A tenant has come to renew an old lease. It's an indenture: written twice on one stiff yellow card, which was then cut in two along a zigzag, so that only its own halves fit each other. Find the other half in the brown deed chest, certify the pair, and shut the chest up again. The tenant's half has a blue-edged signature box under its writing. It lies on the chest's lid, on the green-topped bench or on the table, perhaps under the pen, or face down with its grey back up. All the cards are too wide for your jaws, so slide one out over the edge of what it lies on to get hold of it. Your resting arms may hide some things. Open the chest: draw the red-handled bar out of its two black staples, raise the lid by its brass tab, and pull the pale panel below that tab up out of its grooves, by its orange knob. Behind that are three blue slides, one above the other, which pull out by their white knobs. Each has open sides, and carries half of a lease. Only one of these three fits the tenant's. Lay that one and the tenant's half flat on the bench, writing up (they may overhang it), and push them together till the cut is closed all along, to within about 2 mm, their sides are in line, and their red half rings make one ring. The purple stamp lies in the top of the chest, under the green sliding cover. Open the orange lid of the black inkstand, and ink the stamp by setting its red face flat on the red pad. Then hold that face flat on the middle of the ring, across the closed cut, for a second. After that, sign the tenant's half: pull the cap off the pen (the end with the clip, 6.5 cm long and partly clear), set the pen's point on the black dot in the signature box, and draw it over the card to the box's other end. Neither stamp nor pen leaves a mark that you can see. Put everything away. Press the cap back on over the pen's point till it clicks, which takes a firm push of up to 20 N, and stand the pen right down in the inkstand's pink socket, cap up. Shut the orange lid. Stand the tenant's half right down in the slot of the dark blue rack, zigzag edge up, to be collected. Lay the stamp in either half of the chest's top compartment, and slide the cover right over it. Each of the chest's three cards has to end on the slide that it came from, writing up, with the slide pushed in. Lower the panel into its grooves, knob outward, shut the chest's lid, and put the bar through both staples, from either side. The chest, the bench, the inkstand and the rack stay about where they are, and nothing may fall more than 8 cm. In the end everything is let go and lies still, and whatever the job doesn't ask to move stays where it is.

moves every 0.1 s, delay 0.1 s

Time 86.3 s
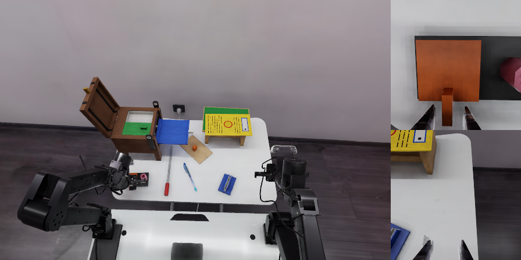C555 R569699346503568574600500496022 L425746347499597525600499506025

L498501500500499500495
L498501500500499500495
L499500500500500500495
L500500500500500500495
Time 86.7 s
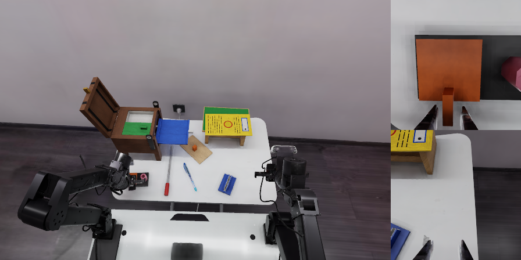C555 R569699346503568574600500496022 L424746346499597525600499506020

L500500500500500500495
L500500500500500500495
L500500500500500500495
L500500500500500500495
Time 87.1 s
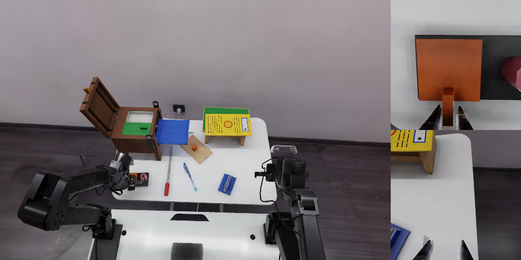C555 R569699346503568574600500496022 L424746346499597525600499506014

L500500500500500500495
L500500500500500500495
L500500500500500500495
L500500500500500500495
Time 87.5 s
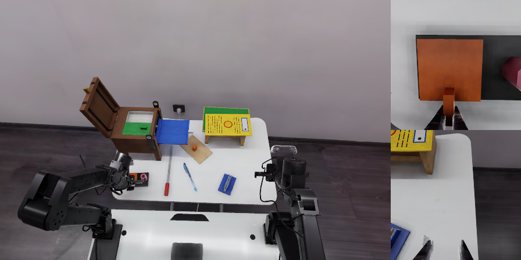C555 R569699346503568574600500496022 L424746346499597525600500506008

L500500500500500500495
L498492502503500501509
L496484505505499502500
L495480512508499503500
L496480517510500503500
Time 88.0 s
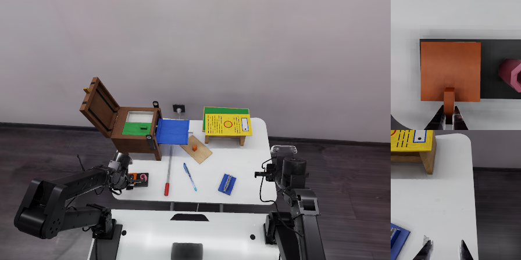C555 R569699346503568574600500496022 L424743347498596528600500506008

L498480525513500502500
L499479532515500501500
L500485524510500500500
L501492513505500500500
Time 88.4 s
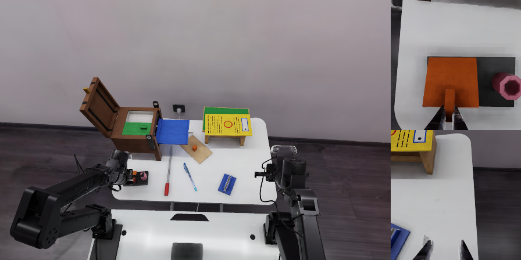C555 R569699346503568574600500496022 L423738353498592539600500506008

L501496505502500500515
L501497505502500500515
L501497504502500500509
L501497504
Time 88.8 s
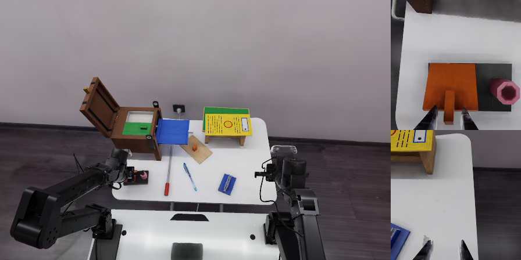C555 R569699346503568574600500496022 L424737355498591541600500506021

L500498503
L500498503
L499500489500499501500
L498502475498499502500
L499509475498499501500
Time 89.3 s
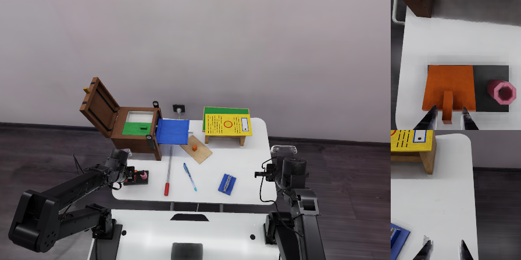C555 R569699346503568574600500496022 L424736354498590543600500506022

L500513484500499499500
L502520494
L503526499
L502513503499501499500
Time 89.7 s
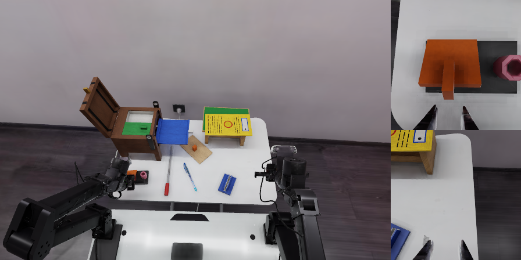C555 R569699346503568574600500496022 L424742348497591542600500506022

L501497507498501499500
L501487512
L500488510497502499500
L500489516499502499500
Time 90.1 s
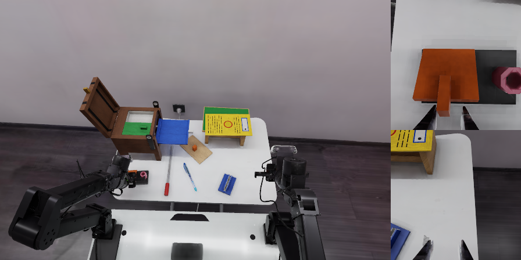C555 R569699346503568574600500496022 L424741352498591541600499506022

L501491522501501499500
L501494525
L501496525502501499500
L499499513500501500500
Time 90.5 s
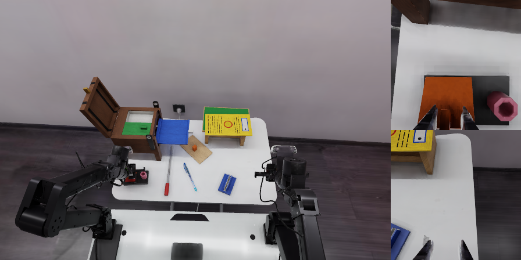C555 R569699346503568574600500496022 L424738360499591542600498506022

L498501502499500501500
L498502497
L498502497
L499502498
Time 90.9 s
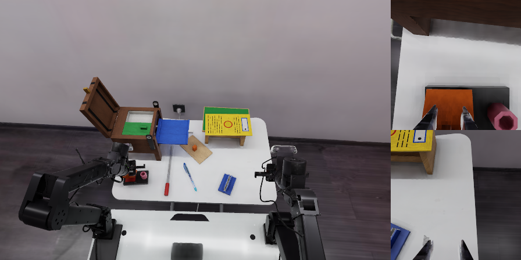C555 R569699346503568574600500496022 L424738362498591542600499506022

L499502498
L499501498
L499501498
hold
hold
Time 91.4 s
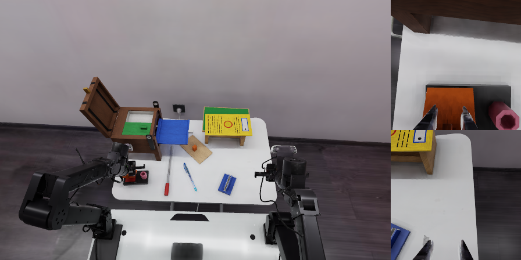C555 R569699346503568574600500496022 L424738362498591542600499507022

hold
L499495491499500501500
L499490483498500501500
L503482484497504501478
L507476490496508500478
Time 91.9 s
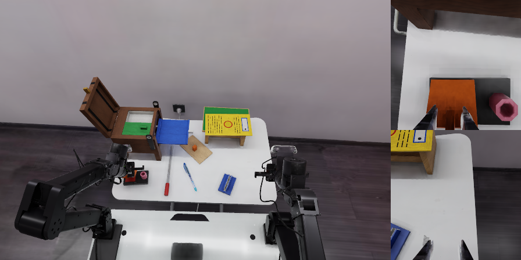C555 R569699346503568574600500496022 L423735359497591541600500505016

L511468503496514501491
L514465512495519502500
L518460522493527504500
L521457528492533505500
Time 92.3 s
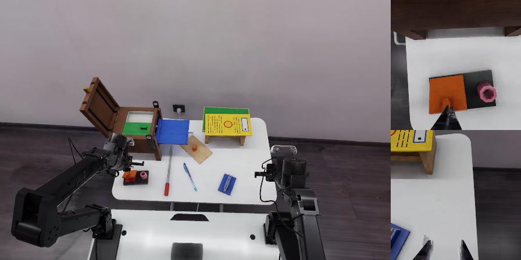C555 R569699346503568574600500496022 L427722362502593537599503488000

L522459532492536506500
L521463531492537506500
L521470530492538506500
L521475529492538506500
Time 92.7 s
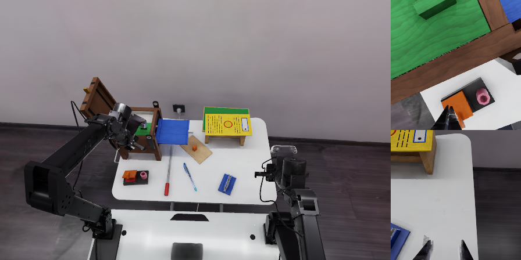C555 R569699346503568574600500496022 L434707376508596527585508448000

L519483525492533506500
L515488520493528505500
L510497514495520503500
L507503510497514502500
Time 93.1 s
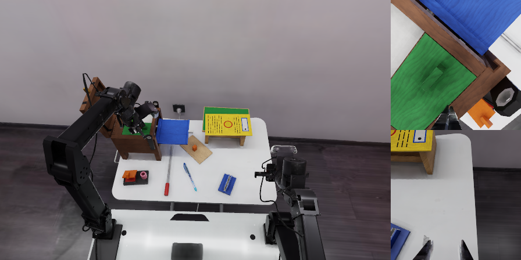C555 R569699346503568574600500496022 L440701387509598516559508420000

L506511508500507500500
L506516509502503499500
L504512515501501499500
L502505520498501499500
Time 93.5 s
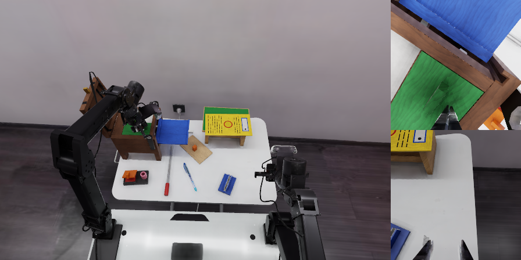C555 R569699346503568574600500496022 L442705390508599515552508415000

L502499526
L501498529
L502499528
L502499525
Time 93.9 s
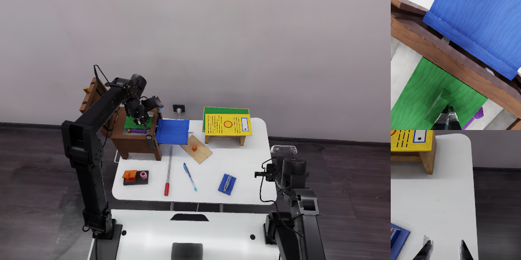C555 R569699346503568574600500496022 L442706400508599513551507414000

L502499519
L502498515
L502498510501500499500
L503498509503499499500
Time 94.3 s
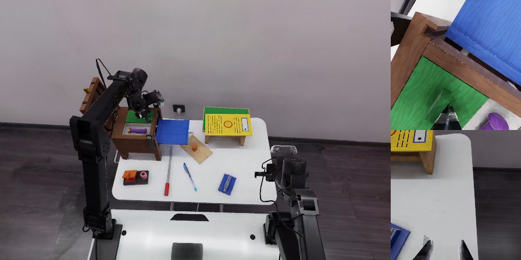C555 R569699346503568574600500496022 L442706407508599512551506414000

L503498509504499499500
L503498509504499499500
L502495504504500498500
L502492499503499498500
L502485499503499499500
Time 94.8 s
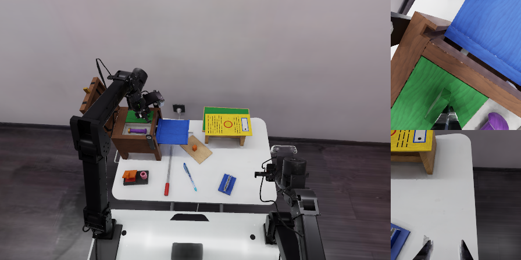C555 R569699346503568574600500496022 L442706407508599512551506414000

L502479499
L502484499
L502492498
L501498497
